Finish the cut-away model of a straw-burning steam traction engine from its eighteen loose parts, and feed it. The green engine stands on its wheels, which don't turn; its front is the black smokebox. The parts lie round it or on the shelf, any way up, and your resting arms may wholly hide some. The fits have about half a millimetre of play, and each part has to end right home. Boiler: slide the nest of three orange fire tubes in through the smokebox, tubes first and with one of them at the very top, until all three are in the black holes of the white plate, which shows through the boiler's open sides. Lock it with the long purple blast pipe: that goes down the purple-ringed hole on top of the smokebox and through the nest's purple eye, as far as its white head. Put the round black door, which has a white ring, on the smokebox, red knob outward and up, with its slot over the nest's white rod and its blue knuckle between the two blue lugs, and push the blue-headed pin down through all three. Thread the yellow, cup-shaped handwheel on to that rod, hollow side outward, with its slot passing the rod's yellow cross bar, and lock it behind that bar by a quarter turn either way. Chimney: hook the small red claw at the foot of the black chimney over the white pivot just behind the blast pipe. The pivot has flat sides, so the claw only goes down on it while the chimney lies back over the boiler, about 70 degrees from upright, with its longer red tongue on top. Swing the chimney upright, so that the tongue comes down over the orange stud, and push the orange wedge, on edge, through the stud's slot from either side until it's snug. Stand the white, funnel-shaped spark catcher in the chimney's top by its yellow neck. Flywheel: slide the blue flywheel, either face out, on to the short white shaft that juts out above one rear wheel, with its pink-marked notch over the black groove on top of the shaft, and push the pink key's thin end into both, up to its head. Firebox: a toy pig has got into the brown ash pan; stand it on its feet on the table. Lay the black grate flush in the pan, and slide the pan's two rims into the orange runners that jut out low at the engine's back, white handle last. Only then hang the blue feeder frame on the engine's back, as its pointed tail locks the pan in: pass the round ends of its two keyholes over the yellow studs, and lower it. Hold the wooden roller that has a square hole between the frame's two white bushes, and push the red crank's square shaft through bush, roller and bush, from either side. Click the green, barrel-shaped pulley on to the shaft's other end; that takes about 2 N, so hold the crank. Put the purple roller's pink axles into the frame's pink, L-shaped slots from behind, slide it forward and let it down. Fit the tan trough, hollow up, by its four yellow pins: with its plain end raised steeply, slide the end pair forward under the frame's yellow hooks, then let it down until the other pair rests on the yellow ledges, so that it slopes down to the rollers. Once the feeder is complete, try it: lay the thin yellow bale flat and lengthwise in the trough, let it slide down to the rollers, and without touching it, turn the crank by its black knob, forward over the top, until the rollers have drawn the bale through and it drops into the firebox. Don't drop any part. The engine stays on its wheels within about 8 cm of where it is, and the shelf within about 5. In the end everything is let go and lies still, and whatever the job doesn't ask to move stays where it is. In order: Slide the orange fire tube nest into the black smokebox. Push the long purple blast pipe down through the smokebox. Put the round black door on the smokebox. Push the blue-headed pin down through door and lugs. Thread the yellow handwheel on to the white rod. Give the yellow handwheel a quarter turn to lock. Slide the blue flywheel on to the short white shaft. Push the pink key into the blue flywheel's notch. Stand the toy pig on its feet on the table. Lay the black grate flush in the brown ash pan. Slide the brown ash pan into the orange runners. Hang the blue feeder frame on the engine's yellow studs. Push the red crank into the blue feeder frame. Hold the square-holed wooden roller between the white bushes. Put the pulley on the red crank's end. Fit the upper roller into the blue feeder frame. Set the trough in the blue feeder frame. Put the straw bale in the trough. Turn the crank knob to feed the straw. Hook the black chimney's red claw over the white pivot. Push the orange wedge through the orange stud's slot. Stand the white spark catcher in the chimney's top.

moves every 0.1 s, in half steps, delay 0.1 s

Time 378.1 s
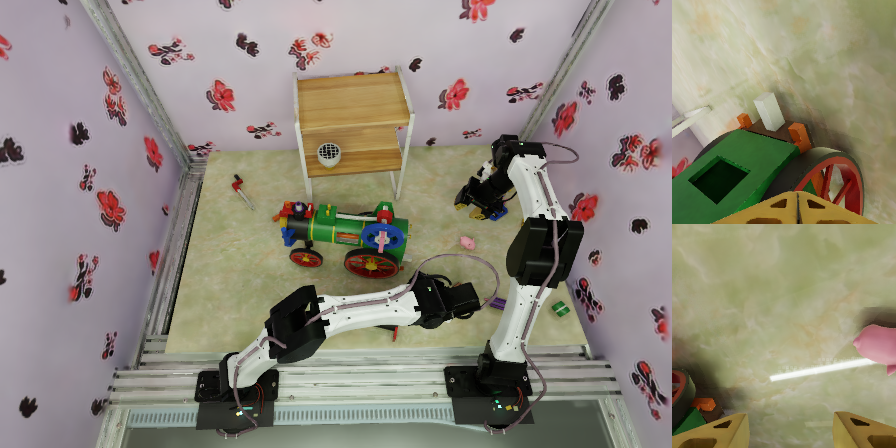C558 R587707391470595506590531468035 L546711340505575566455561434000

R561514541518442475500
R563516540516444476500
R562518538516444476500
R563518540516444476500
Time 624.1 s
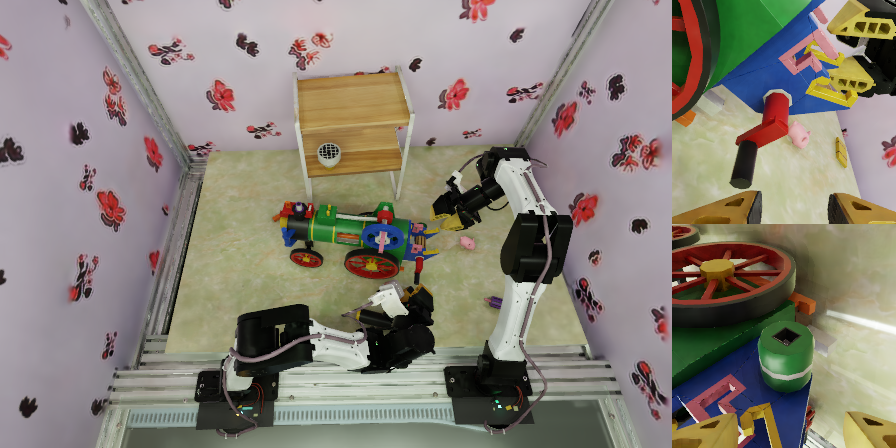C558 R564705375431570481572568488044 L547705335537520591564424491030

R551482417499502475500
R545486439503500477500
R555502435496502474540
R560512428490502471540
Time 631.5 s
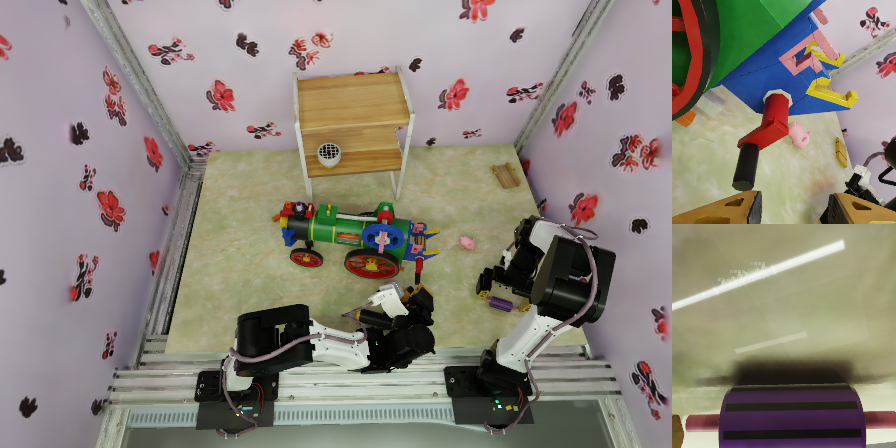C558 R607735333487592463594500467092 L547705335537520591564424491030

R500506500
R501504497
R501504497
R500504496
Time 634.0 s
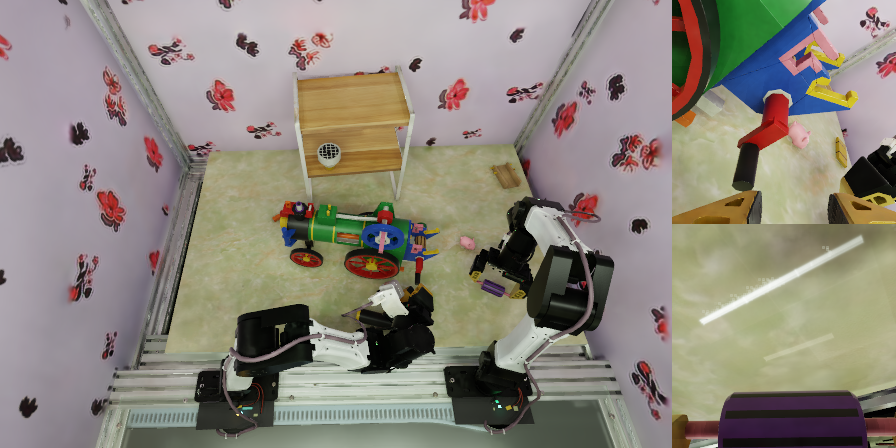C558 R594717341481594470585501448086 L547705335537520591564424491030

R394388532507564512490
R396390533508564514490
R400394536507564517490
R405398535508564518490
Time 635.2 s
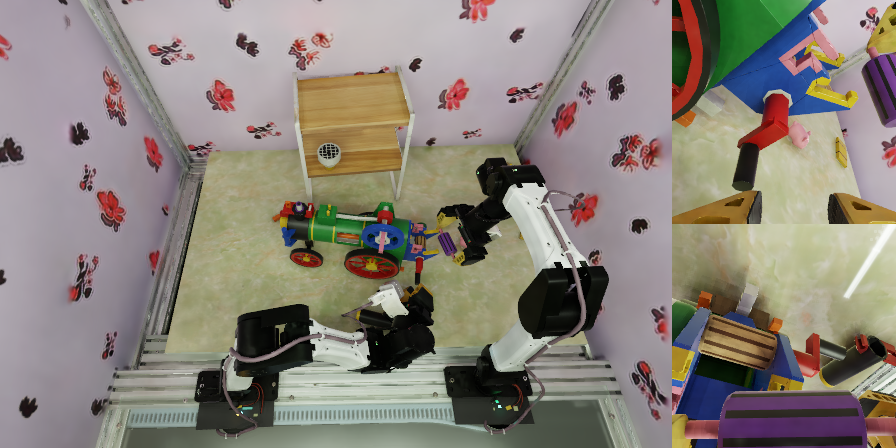C558 R563693359453588496523508403086 L547705335537520591564424491030

R455444543507546543490
R461452539503544545490
R465466532500542547490
R472474531499538545490
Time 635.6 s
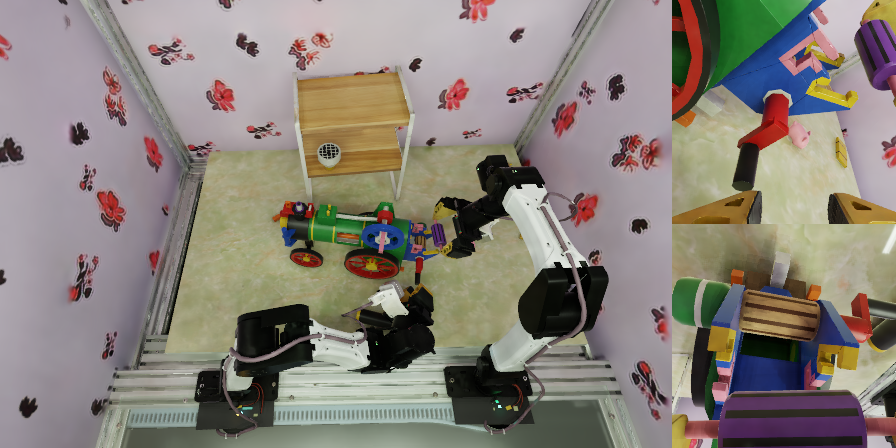C558 R559693364441581503501504400086 L547705335537520591564424491030

R475470524503528537490
R476466519508518530490
R478466510510512522490
R480470505508508518490
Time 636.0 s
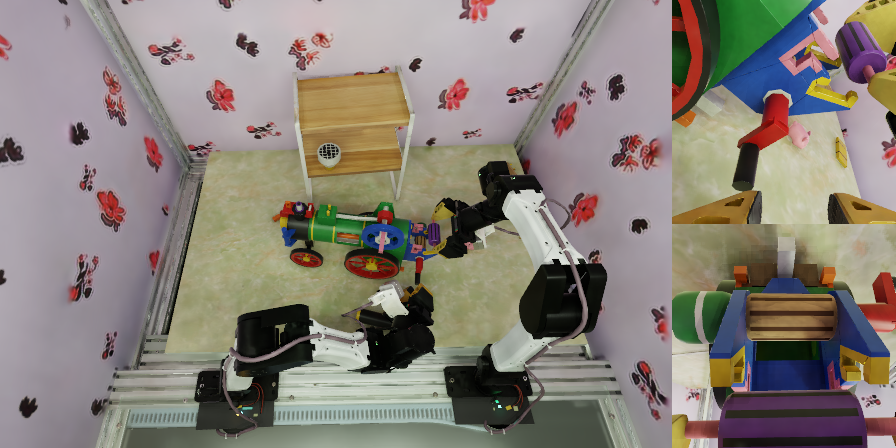C558 R558695365435576506490499401086 L547705335537520591564424491030

R482472501509506516490
R481472499509506516490
R480474498509504516490
R483474498510504513490
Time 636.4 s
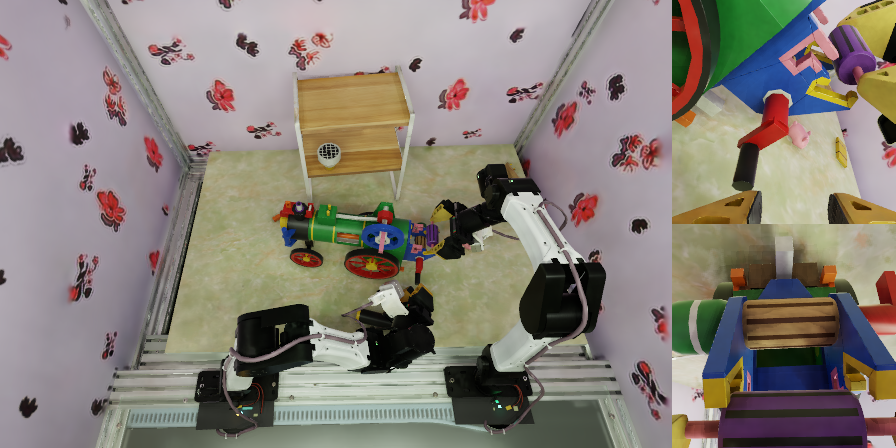C558 R557697365433574506487496401086 L547705335537520591564424491030

R484472500510502513490
R485468502513502511490
R487466501513502511490
R487466501513502511490
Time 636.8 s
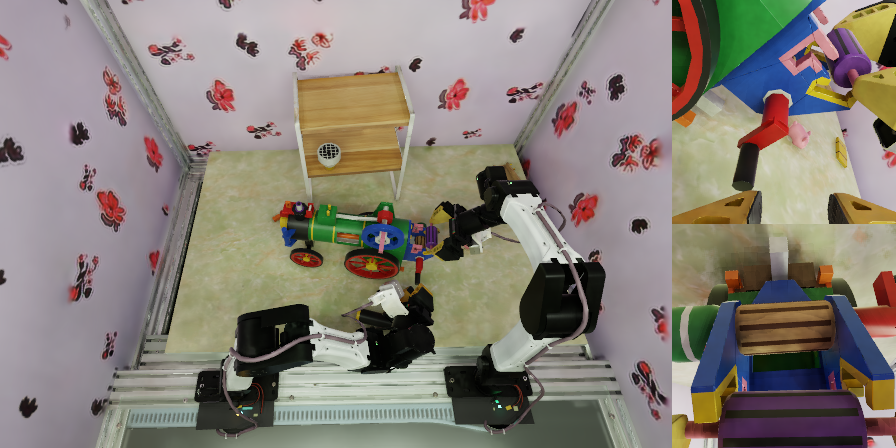C558 R557698365432573505486494401086 L547705335537520591564424491030

R488464503512502509490
R488466503512500509490
R490474503510500508490
R492486502504500507490
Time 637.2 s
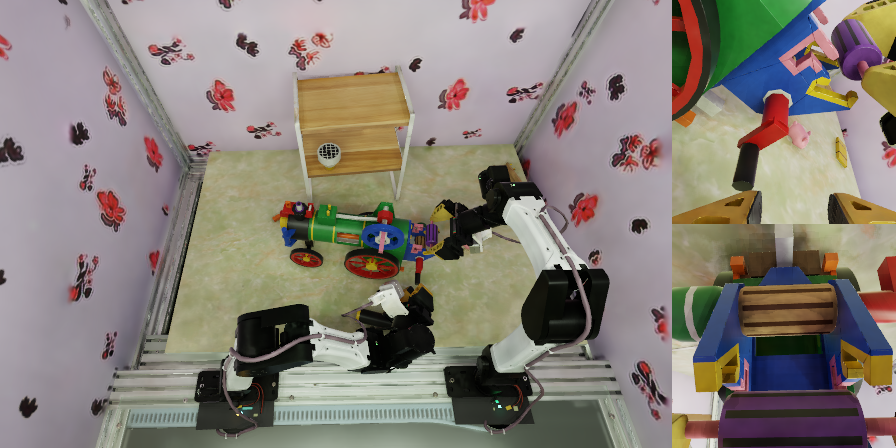C558 R556694365431571510485499401086 L547705335537520591564424491030

R495494503
hold
hold
hold
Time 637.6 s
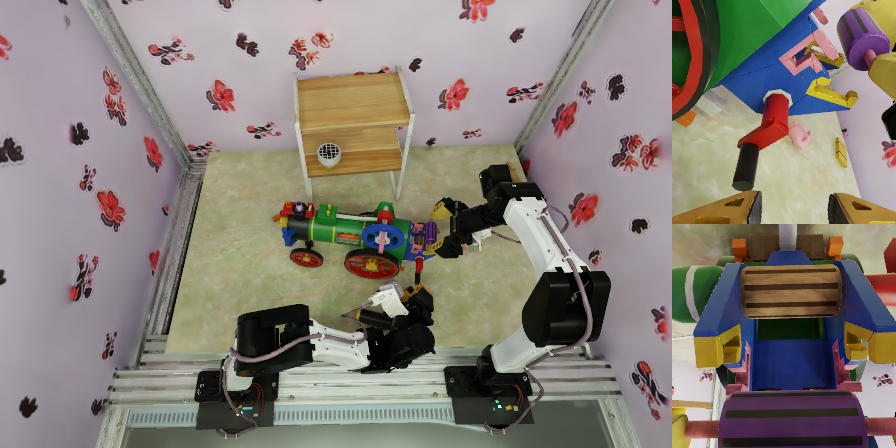C558 R555693365429570511485499401086 L547705335537520591564424491030

hold
R499506498
R499508498
R496512498
R495514496500502500490
R495512496
R496506498
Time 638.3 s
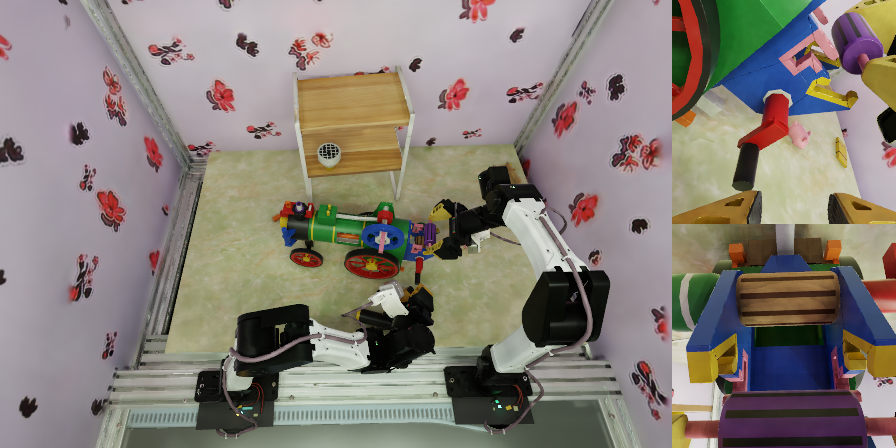C558 R555696365429570510484498401086 L547705335537520591564424491030

hold
R499496498
R498498497
R498498497
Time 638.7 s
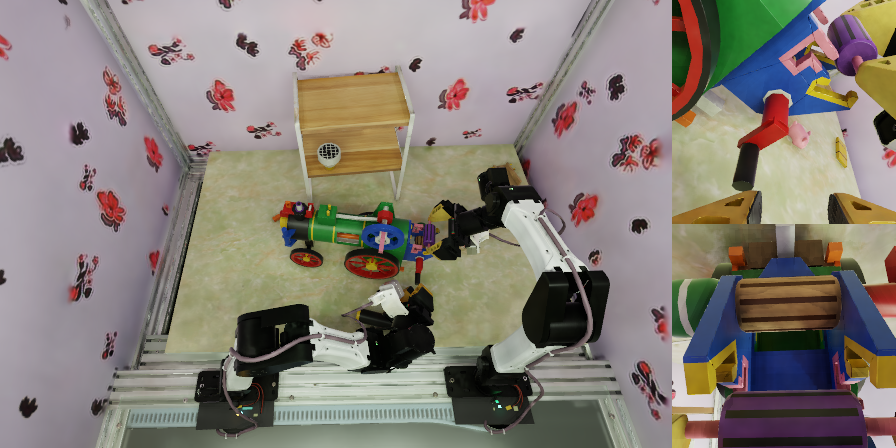C558 R555695365429570511484499401086 L547705335537520591564424491030

R498498497
hold
hold
hold
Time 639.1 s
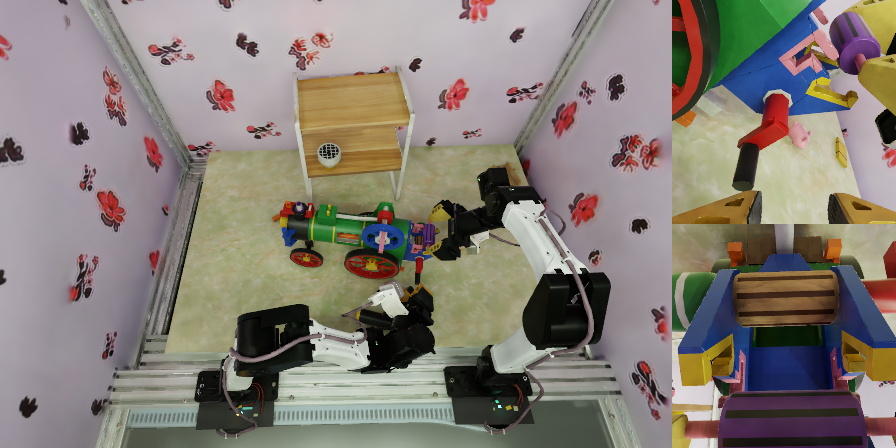C558 R554695365429570511484499401086 L547705335537520591564424491030

hold
R503502501
R504502502501500502490
R503502501
R500502500
hold
R499500503
hold
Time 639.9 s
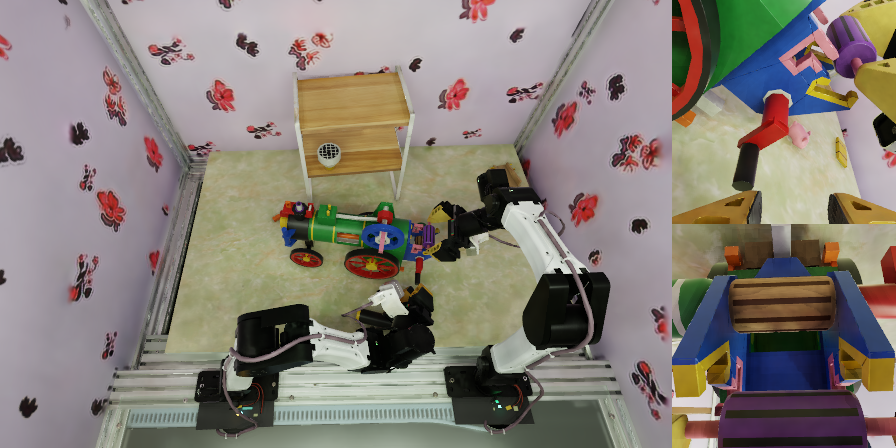C558 R554696365429570511484499401086 L547705335537520591564424491030

R499500503
R498500501
hold
R498502501
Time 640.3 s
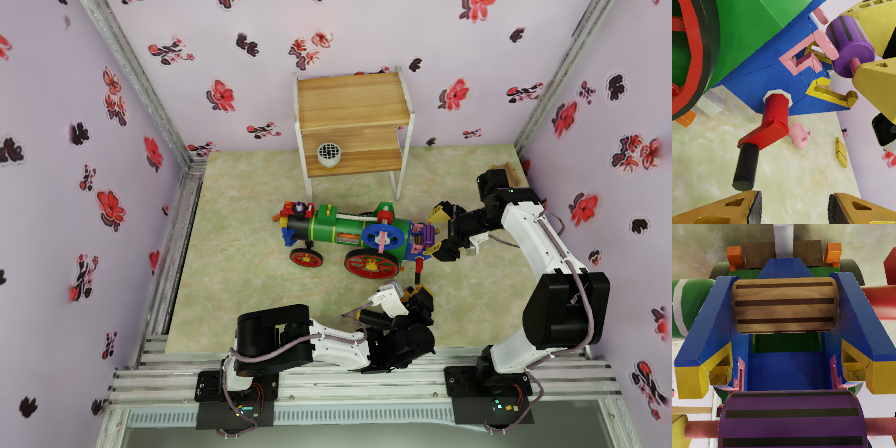C558 R554696365429570511484499401086 L547705335537520591564424491030

hold
R497504502
R496506500
R496508500
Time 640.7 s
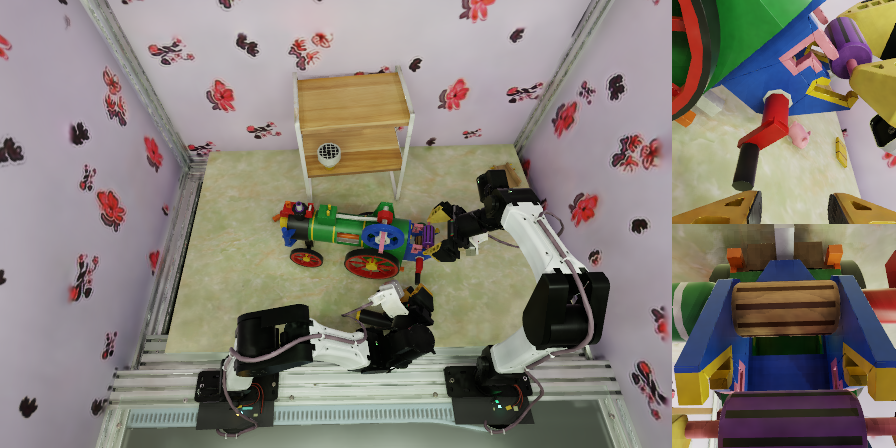C558 R554697365429569511484499401086 L547705335537520591564424491030

R494508501
R494508501
R492510502
R492508502
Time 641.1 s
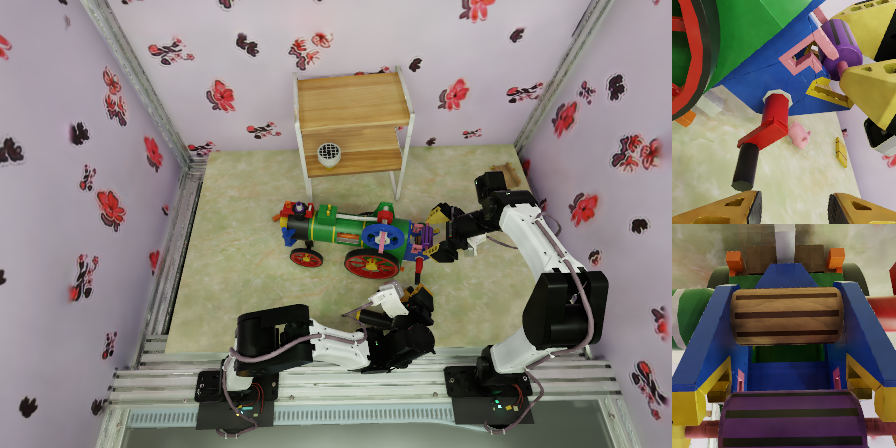C558 R554698365429569511484500401086 L547705335537520591564424491030

R492508502
R494506501
R494504501
R496502500
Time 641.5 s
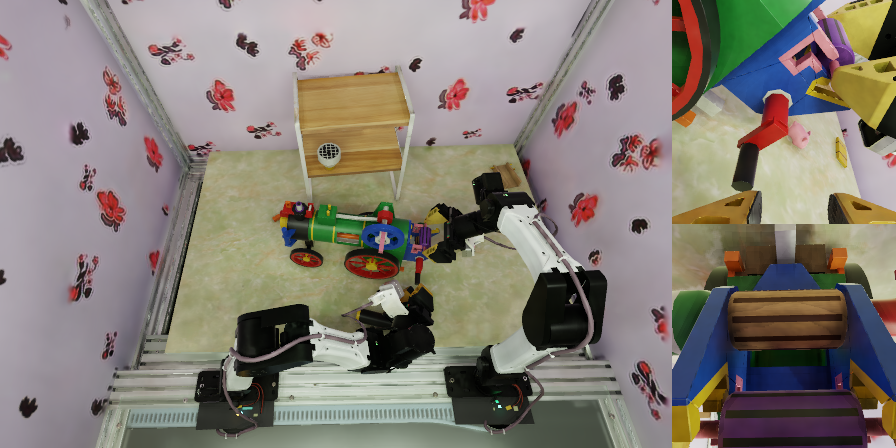C558 R553699365429569512484500401086 L547705335537520591564424491030

hold
R498502501
R496502500
R496502500
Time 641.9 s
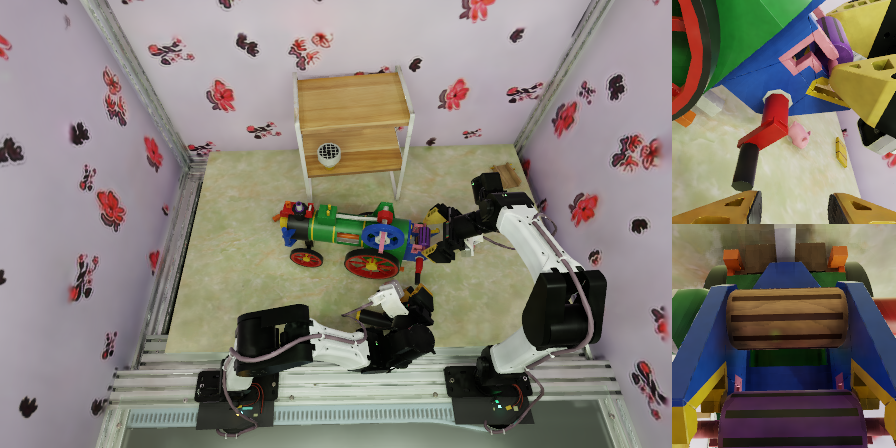C558 R552699365429569512484500401086 L547705335537520591564424491030

R496502500
R496504500
R494504501
R493502500
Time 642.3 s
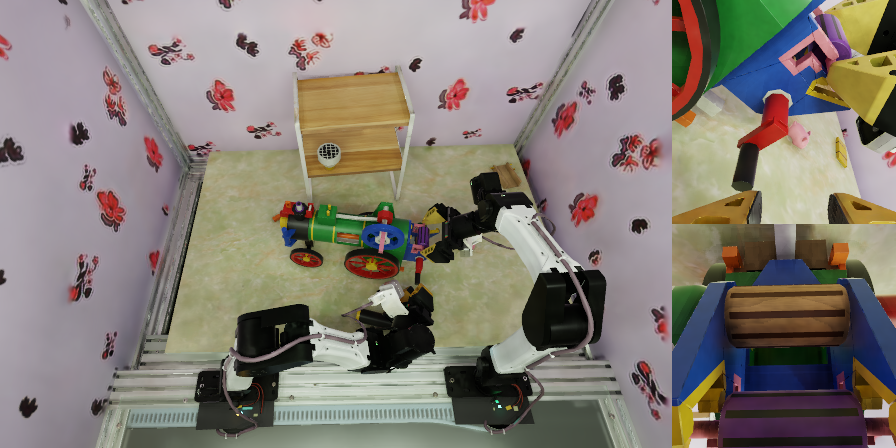C558 R551699365428569512484500401086 L547705335537520591564424491030

R493502500
R489502502
R488502503
R485502502
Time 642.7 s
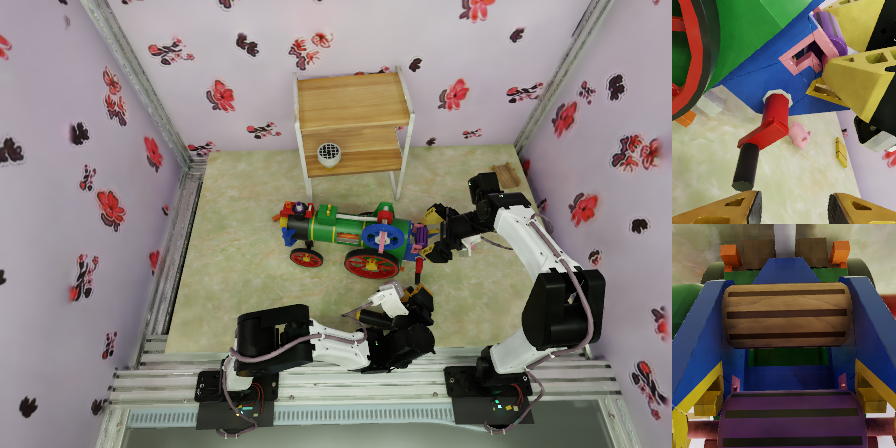C558 R551699365429569512484500401086 L547705335537520591564424491030

R483500503
R481500504
R483500503
R485500502
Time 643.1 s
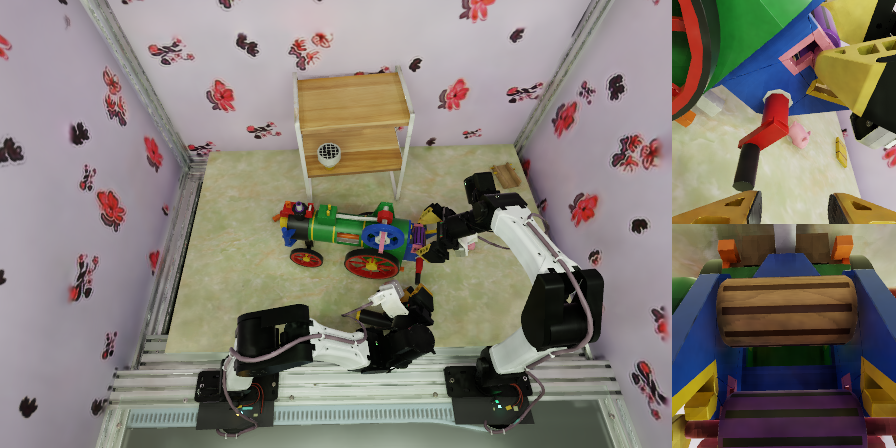C558 R549699366429569512483500401086 L547705335537520591564424491030

R488500503
R491502501
R494504501
R494510501
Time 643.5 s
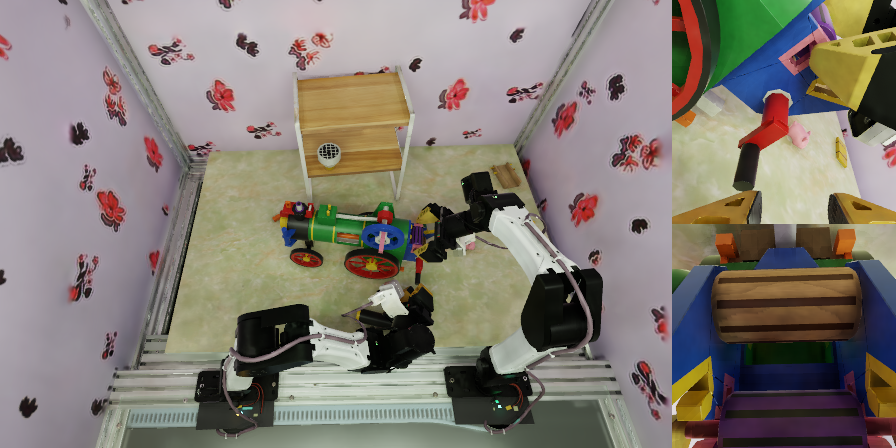C558 R548700366429569512483500401086 L547705335537520591564424491030

R496514500
R500516500
R504516502
R503516501
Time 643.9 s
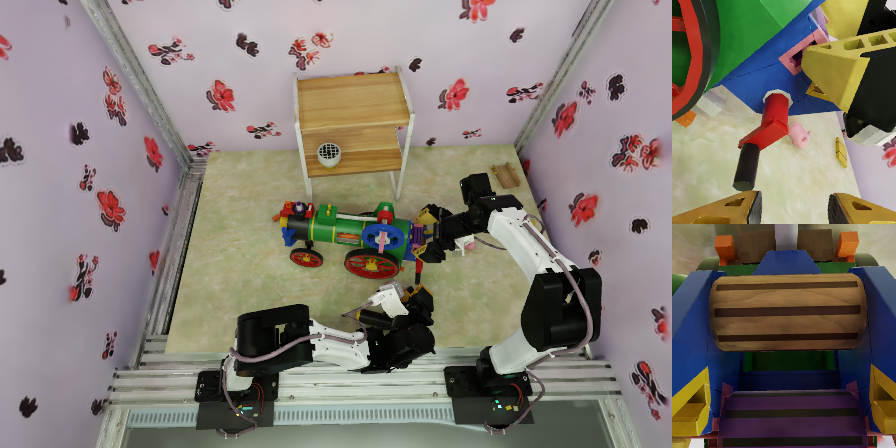C558 R547701366429569512483500401086 L547705335537520591564424491030

R503516501
R503516501
R503514501
R503512501
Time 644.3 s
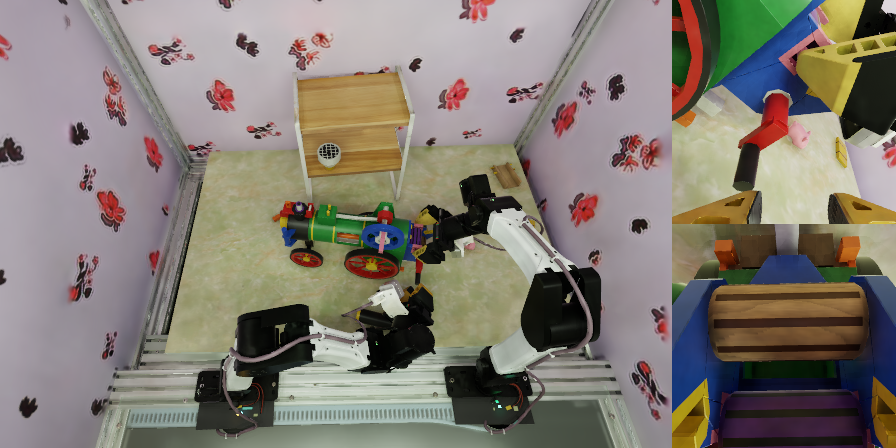C558 R547702366429569512483501401086 L547705335537520591564424491030

R503510501
R503510501
R503510501
R501510502
R500510500
R500510500
R500508500
R500506500
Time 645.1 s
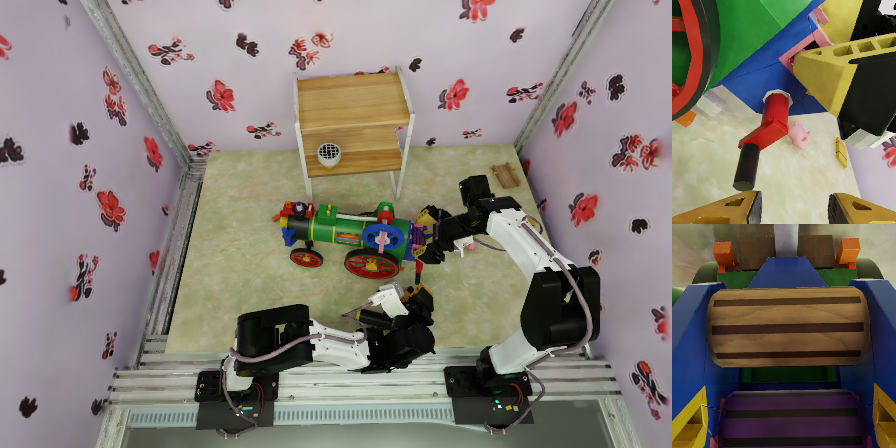C558 R547703366429569512484500401086 L547705335537520591564424491030

hold
hold
hold
hold
R502502499500500500514
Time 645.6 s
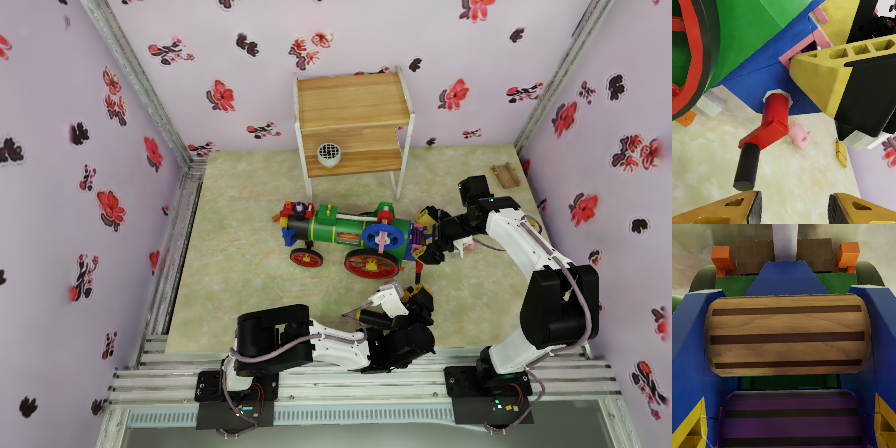C558 R547703366429569511484500401086 L547705335537520591564424491030

R502504496500500500508
R506502490497498499508
R512500486495500499500
R521490481494500497500
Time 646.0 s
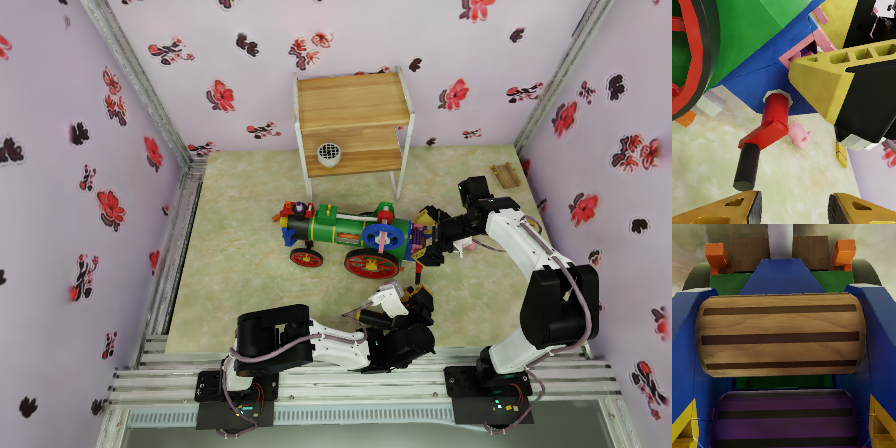C558 R547703365427568510486499401092 L547705335537520591564424491030

R530484476489500497500
R545464485495502496500
R555444495500504496500
R543450498
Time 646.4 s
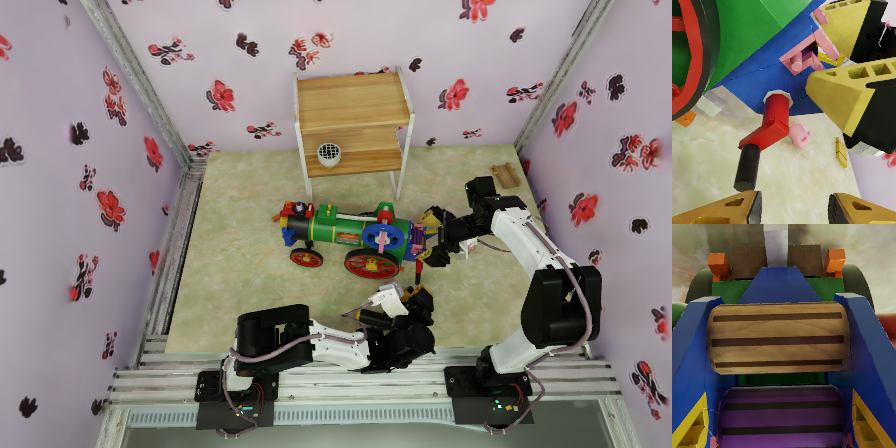C558 R552701365427568510484498401093 L547705335537520591564424491030

R526462496
R508480490
R507482491
R507482496
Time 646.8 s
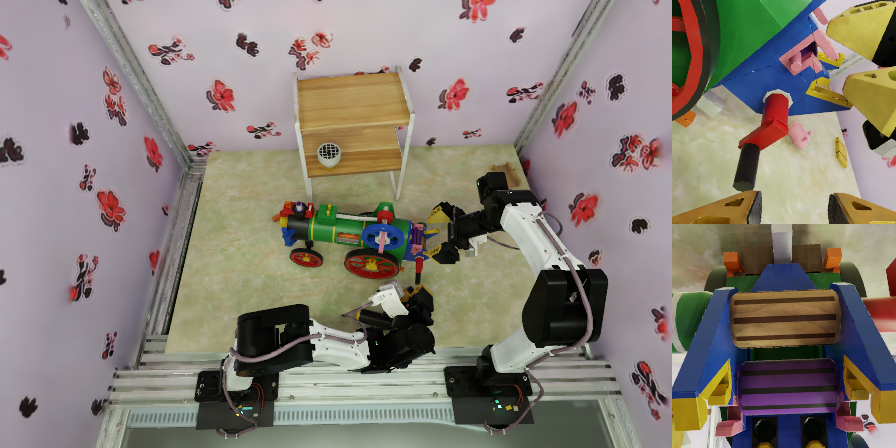C558 R554698365427568510485498401093 L547705335537520591564424491030

R506482499
R504484500
R505486501
R504492500
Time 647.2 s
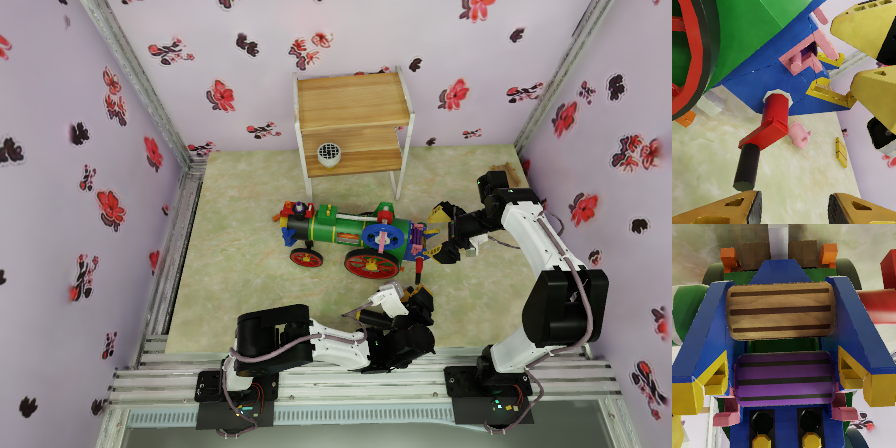C558 R554697364427568509485497401093 L547705335537520591564424491030

R504494500
R504496500
R505498501
R504502502
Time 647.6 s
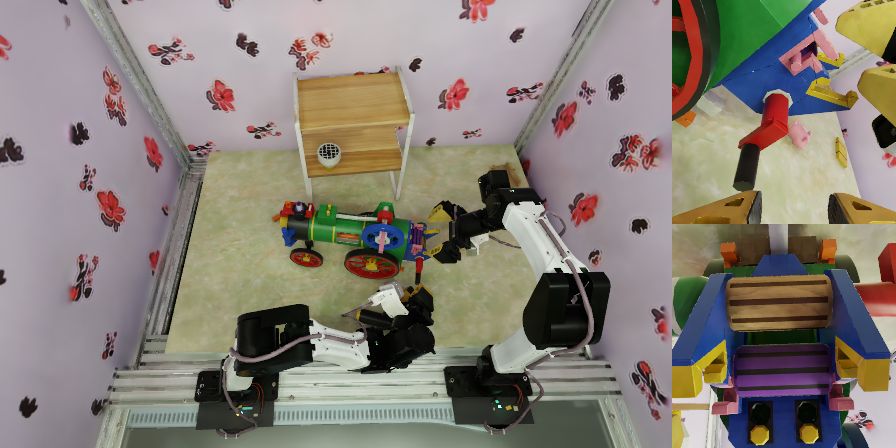C558 R555695364428568510485499401093 L547705335537520591564424491030

R504504502
hold
hold
hold
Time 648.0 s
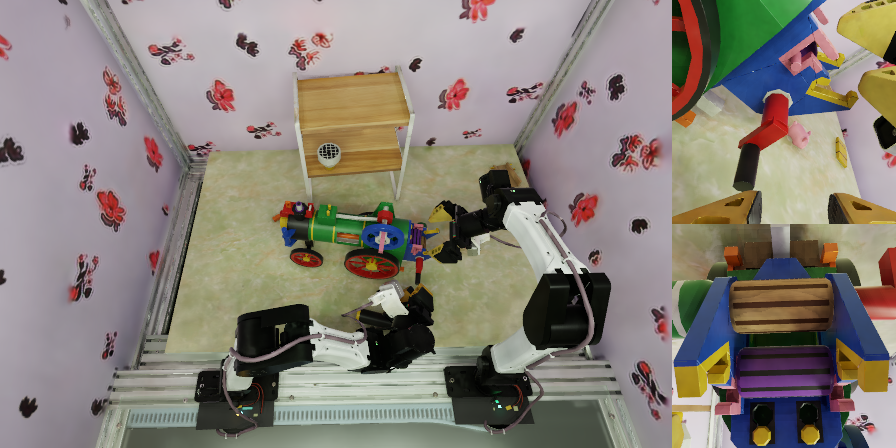C558 R555696364428569511484499401093 L547705335537520591564424491030

R509488492499496494500
R519476484496490486500
R533462504510484478500
R543462521519480473500
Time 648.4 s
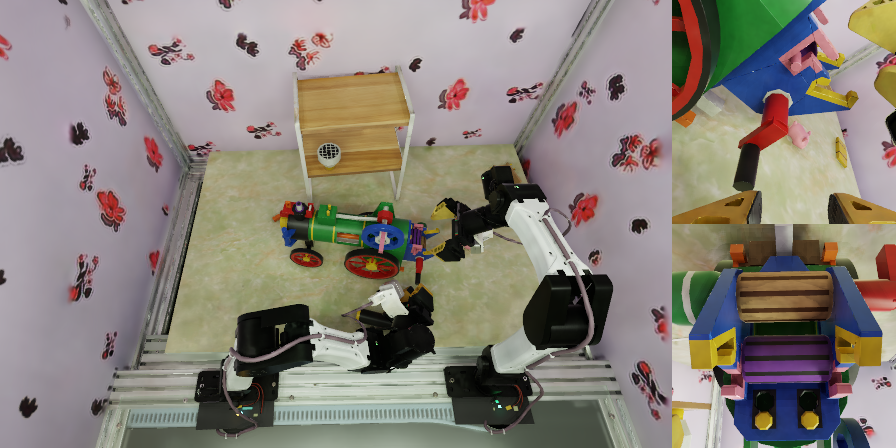C558 R557690365432572512486504401093 L547705335537520591564424491030

R550482533523476468500
R553502539522474466500
R555516537519474466460
R557520541521472465460
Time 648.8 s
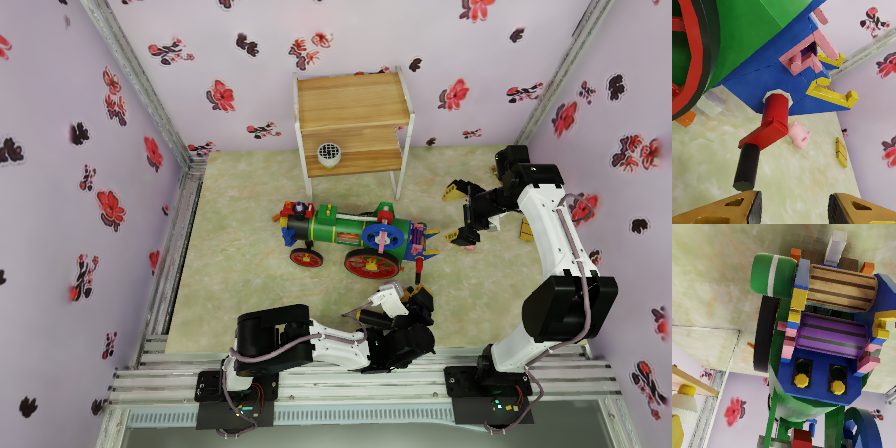C558 R565683371442579519498522402076 L547705335537520591564424491030

R556520544524472465460
R555522546525472464476
R554524549527472463485
R555526551527472463500
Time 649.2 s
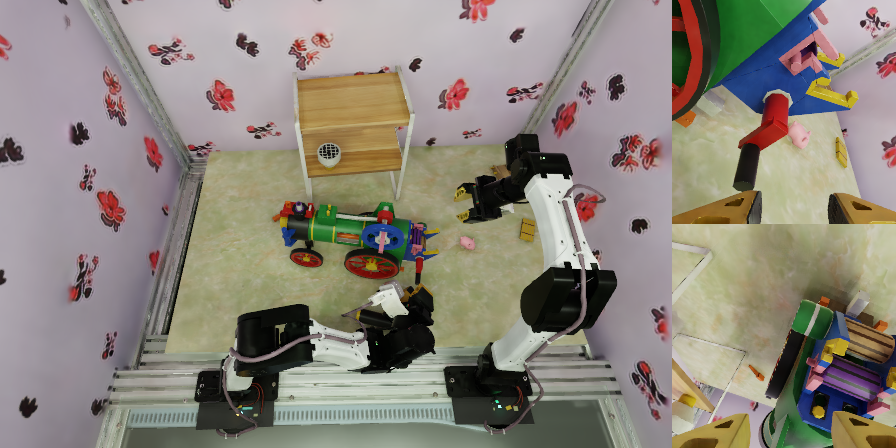C558 R573682377452584525513535407031 L547705335537520591564424491030

R557526557529472462500
R558528563532474463500
R559526572536472463500
R559526577538472462500
